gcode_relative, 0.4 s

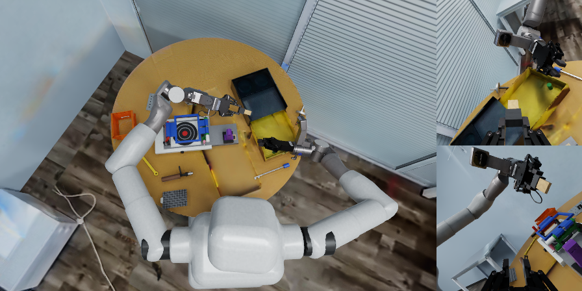R 383 -137 201, 11 98 16, 73 3 -68, 20. L 505 -38 273, -12 -91 -39, -84 31 -46, 23. Camera 38 52 1227, 31 -1 -95, -2 -100 0

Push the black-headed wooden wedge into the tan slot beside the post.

T1 G91 G1 X-0.9 Y-1.0 Z-0.1
T2 G91 G1 X-5.7 Y-15.4 Z-0.8 A14.0 B6.9 C4.9 S0.0
